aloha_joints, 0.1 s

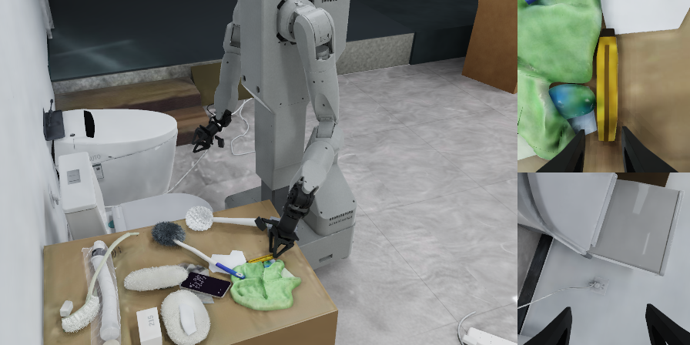R joints 21 -56 46 94 56 -20 -33, 301 -263 587, 87 39 -30, 20 28 94, 59. L joints -10 6 45 -97 -51 29 70, 364 601 667, 47 4 -88, -20 -97 -15, 29. Torso joints -362. Base. Head 9 58. Camera 977 1649 1814, -39 -73 -56, -88 47 0
[-0.180, 0.105, 0.793, -1.692, -0.883, 0.502, 1.213, 0.32, 0.374, -0.969, 0.805, 1.642, 0.982, -0.348, -0.571, 0.66, -0.362, 0.000, 0.000, 0.000, 0.152, 1.007]

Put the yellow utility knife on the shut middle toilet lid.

[-0.179, 0.103, 0.793, -1.683, -0.882, 0.496, 1.206, 0.34, 0.374, -0.969, 0.805, 1.642, 0.982, -0.348, -0.571, 0.66, -0.362, 0.000, 0.000, 0.000, 0.152, 1.007]
